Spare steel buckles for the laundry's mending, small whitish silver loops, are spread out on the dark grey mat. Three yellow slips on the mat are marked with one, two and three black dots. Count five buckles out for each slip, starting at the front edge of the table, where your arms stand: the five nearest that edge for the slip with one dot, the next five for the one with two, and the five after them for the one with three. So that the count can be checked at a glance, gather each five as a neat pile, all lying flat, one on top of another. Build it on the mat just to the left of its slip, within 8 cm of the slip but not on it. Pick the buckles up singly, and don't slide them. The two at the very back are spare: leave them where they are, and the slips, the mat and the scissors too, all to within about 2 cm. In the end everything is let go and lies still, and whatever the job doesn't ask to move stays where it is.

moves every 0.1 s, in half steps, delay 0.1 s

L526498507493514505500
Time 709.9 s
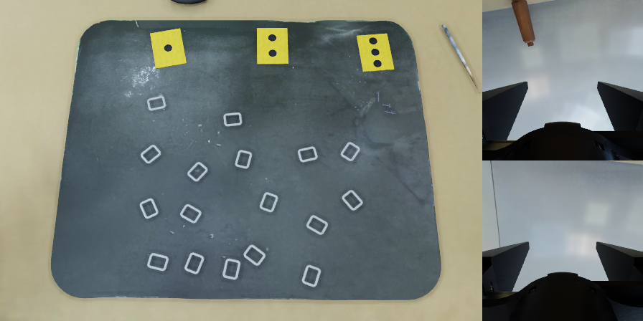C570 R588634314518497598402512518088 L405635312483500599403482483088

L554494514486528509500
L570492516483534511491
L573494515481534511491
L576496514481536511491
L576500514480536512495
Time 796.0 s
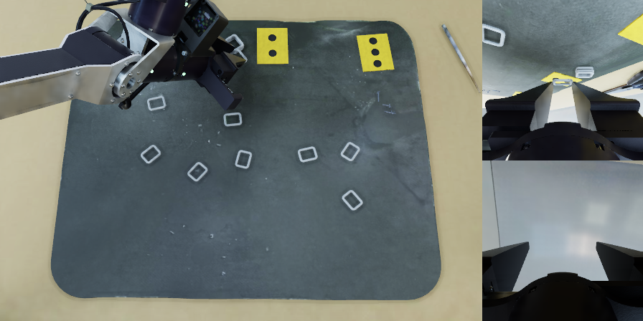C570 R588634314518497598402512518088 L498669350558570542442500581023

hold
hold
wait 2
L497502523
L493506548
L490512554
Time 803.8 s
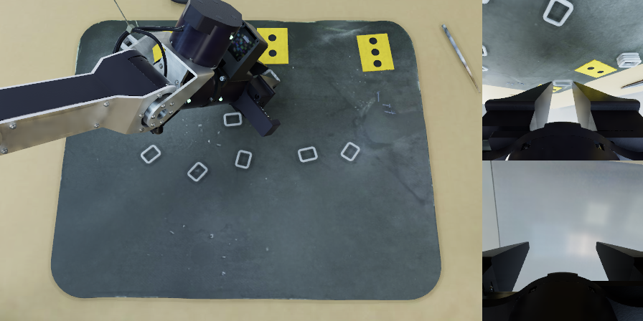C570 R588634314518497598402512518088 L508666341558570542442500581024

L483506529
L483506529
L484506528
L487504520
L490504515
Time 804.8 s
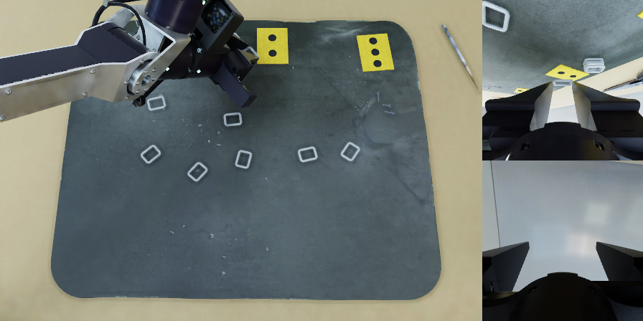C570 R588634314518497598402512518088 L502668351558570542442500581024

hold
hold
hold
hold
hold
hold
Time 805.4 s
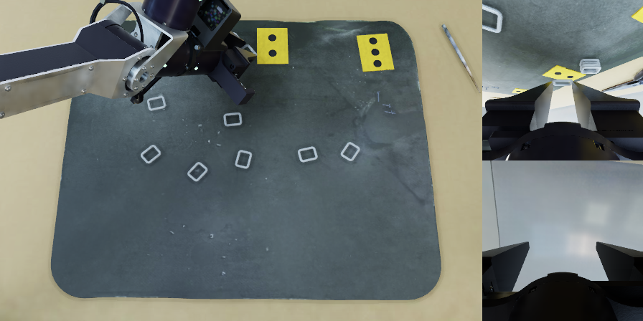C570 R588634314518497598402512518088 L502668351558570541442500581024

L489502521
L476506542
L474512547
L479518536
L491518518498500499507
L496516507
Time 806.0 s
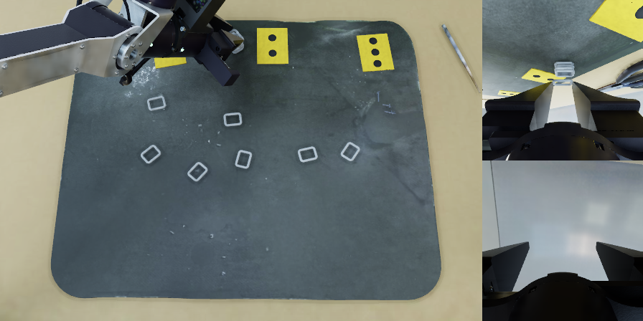C570 R588634314518497598402512518088 L497670359558570541442500581024

L500508504500500500514
L504502502502500501512
L502498501502500501507
L502496501
L501482503
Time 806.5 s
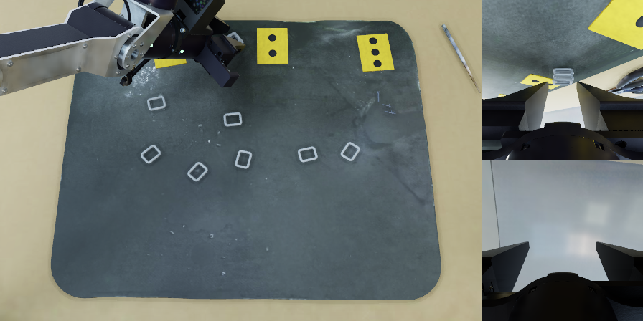C570 R588634314518497598402512518088 L497672359559570540442501582035

L501470503
L496462482502496496500
L491458461505492496500
L484468444504490497500
L484482431504492497500
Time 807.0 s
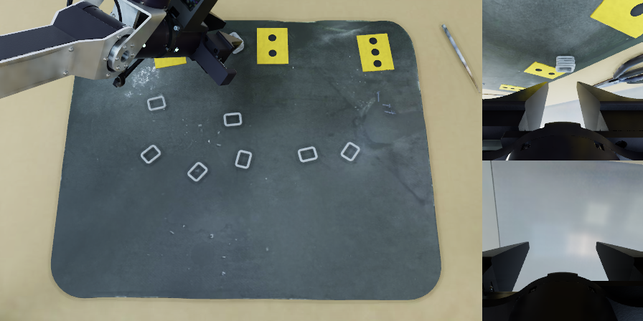C570 R588634314518497598402512518088 L495665354558569544439501579035

L482490430504490497500
L481494432504490497500
L481496432504492497500
L481498432504492497500
L481500432504490497500
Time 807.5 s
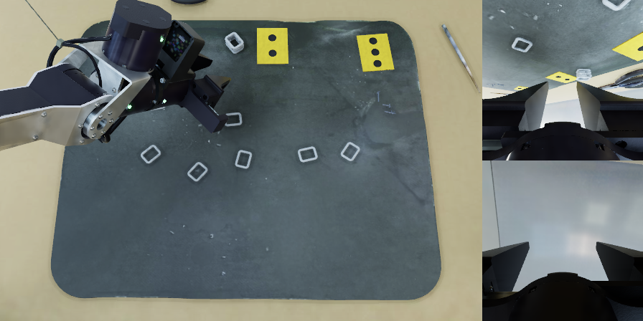C570 R588634314518497598402512518088 L491665340555567549433501574035

L481502432504490497500
L482504430504492497500
L482504430503492499500
L481506432502492496500
L484506435502492496500
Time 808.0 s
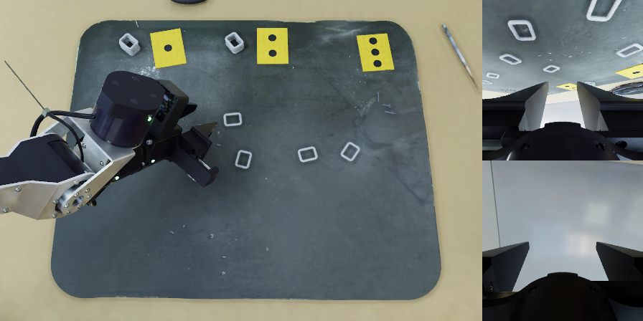C570 R588634314518497598402512518088 L486667323552565555426501568035

L488504458
L491504464
L491504466
L490506463
L491504470
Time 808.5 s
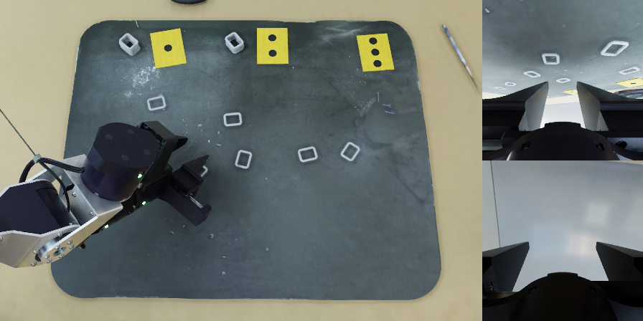C570 R588634314518497598402512518088 L484669314550565556425500566035

L494502477
L496502482
L495502484
L495502484
L495502484
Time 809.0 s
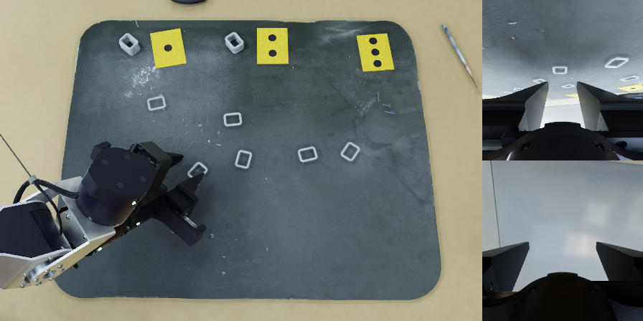C570 R588634314518497598402512518088 L483670310551565556425500567035

L495502484
L496500491
L499498497
hold
hold
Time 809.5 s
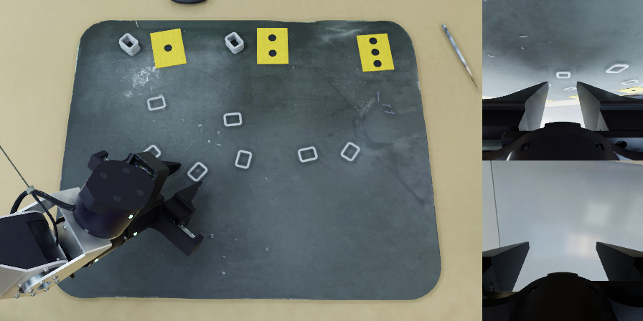C570 R588634314518497598402512518088 L482671307551565556425500567035

hold
L506508514
L510522528
L507532522
L503532511
L503518504499502502477
L502508501499502502477
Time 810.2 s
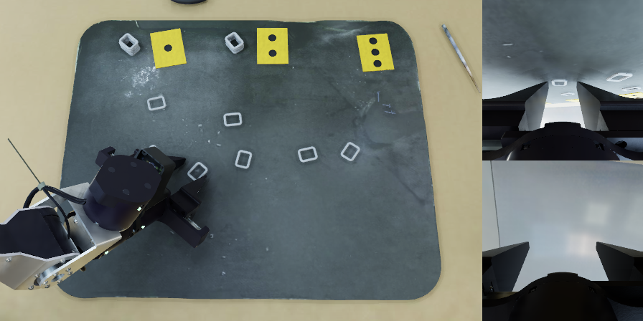C570 R588634314518497598402512518088 L483675311551564558425500566026

L500504500499502502487
L498502499499502502494
L498490499500502500494
L498476499500500500494
L515462514500506500504
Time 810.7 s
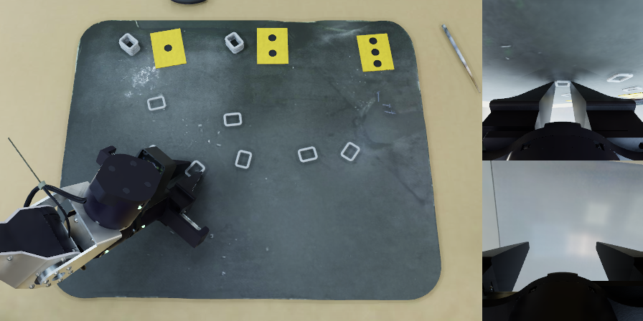C570 R588634314518497598402512518088 L483675310550566557425499566018

L536448530501512498500
L550456546502512496500
L554470553502512496500
L553490554500512500500
L551500553499512502500
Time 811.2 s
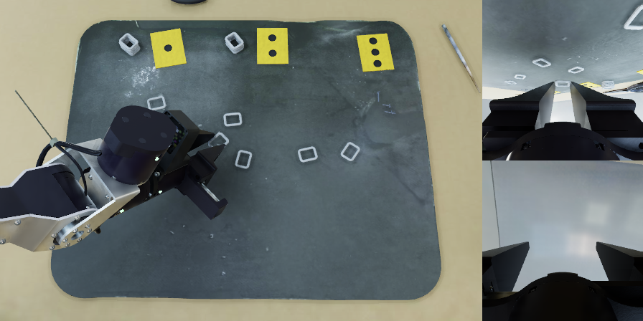C570 R588634314518497598402512518088 L492666318557564552433500574018

L554506553499512502500
L554508553497512501500
L554512553497512501500
L553512554499512502500
L554514553499512502500
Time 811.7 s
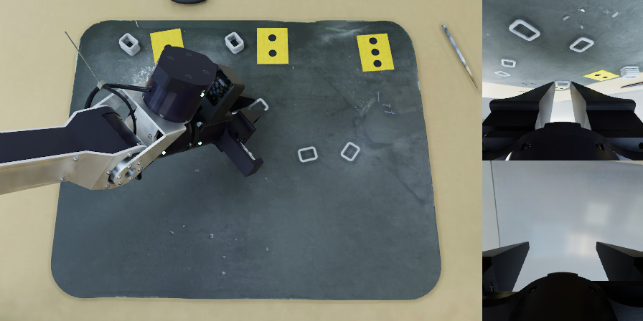C570 R588634314518497598402512518088 L506666330562564545441500581018

L554516553499512502500
L554518553500514500500
L550518551498512499500
L532516534497506501500
L527516527
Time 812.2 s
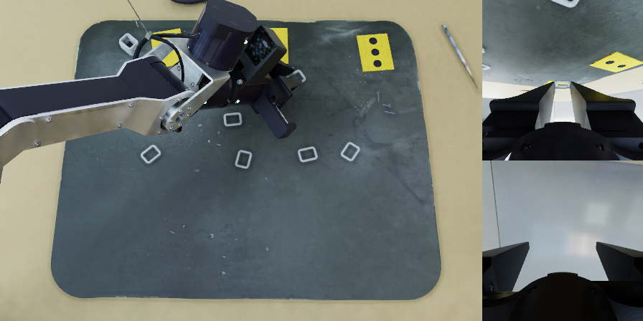C570 R588634314518497598402512518088 L519668343567564538450500587018

L527514525
L527512525
L524512519
L520510515
L514508512
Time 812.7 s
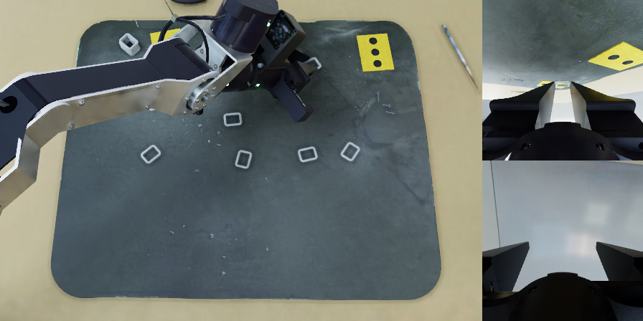C570 R588634314518497598402512518088 L524670348567564538450500587018

L512508511
L513506509
L513506509
L513506509
L508506506
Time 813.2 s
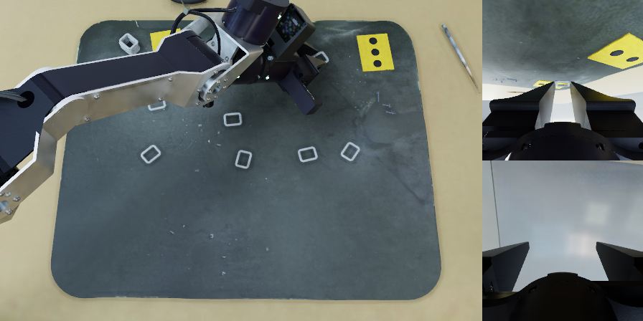C570 R588634314518497598402512518088 L527671350567564538450500587018

L504504502
hold
hold
hold
L518504514
L535508527
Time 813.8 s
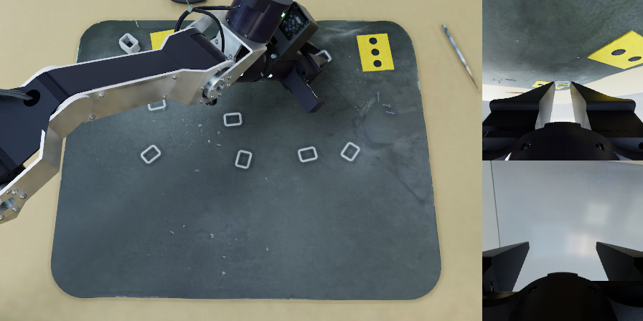C570 R588634314518497598402512518088 L528671352566565537450501587018

L537514528
L527520521
L515522510499500502507
L507520504
L504512500500500500514
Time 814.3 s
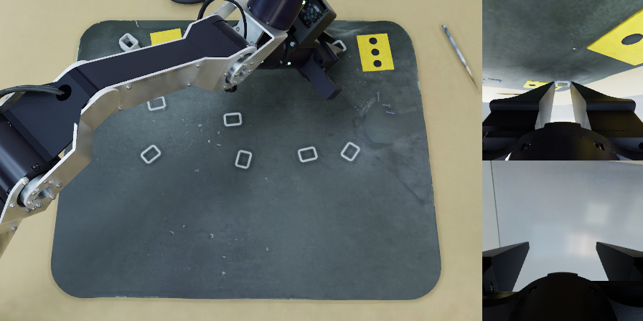C570 R588634314518497598402512518088 L533674356567565537451501587018

L502504501500500500512
L502496501500500500507
L502496501
L500484500
L500472500
